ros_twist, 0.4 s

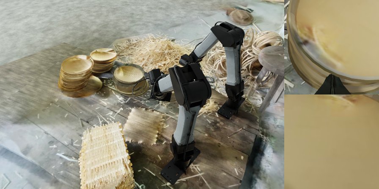R 303 -126 22, 11 86 -50, 99 -12 0, 97. L 295 3 49, 28 -57 -77, -88 -48 3, 0. Camera -166 633 792, 51 -52 -69, -71 -70 0

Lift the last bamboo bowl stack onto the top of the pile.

right_twist: {linear: {x: 0.000, y: 0.015, z: 0.015}, angular: {x: 0.06, y: -0.02, z: 0.03}}
right_gripper: {position: 0.093}
left_twist: {linear: {x: -0.013, y: -0.019, z: 0.005}, angular: {x: -0.06, y: 0.03, z: -0.08}}
left_gripper: {position: 0.000}
